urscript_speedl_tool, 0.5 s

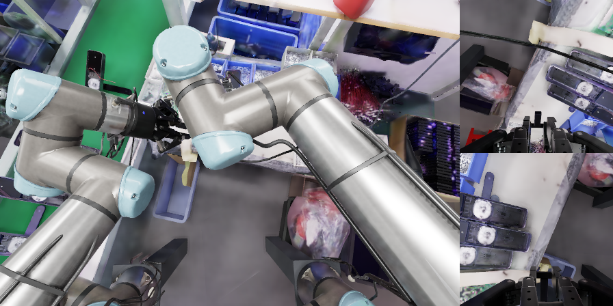R -57 530 195, 0 100 0, 19 0 -98, 24. L -108 509 186, 60 79 11, -19 0 98, 26. Camera 746, 2 97 24, 100 -2 0

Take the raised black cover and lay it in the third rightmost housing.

speedl(in_tool([0.000, 0.000, 0.000, 0.00, 0.00, 0.00]), a=5) # right
rq_move(254) # right
speedl(in_tool([0.000, -0.001, 0.023, 0.00, 0.00, 0.00]), a=5) # left
rq_move(180) # left
